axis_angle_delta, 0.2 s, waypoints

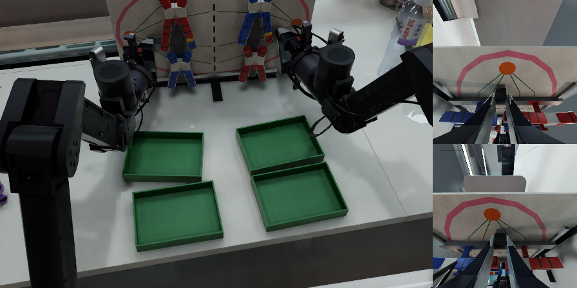R 555 -133 140, 96 27 0, 0 0 -100, 20. L 564 149 140, 94 -33 -1, 1 0 100, 20. Camera -148 109 715, 60 -8 -79, -14 -99 0

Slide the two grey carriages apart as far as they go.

right position: -0.1 -2.4 0.0; rotation: -0.47 0.68 -0.56 0.4; gripper: 1.0
left position: -0.1 2.6 0.1; rotation: 0.41 0.28 0.87 0.5; gripper: 1.0
